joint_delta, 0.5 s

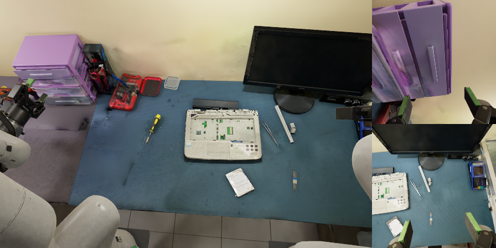R joints -2 -64 -7 -160 -4 126 -6, 349 -361 412, 50 -1 -87, 3 -100 2, 88. L joints 56 24 0 -127 -107 101 63, 533 664 231, 97 -25 -2, 2 -1 100, 88. Camera -3 -5 983, 47 10 -88, 9 -99 -7

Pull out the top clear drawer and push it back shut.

L510517496508478498510498
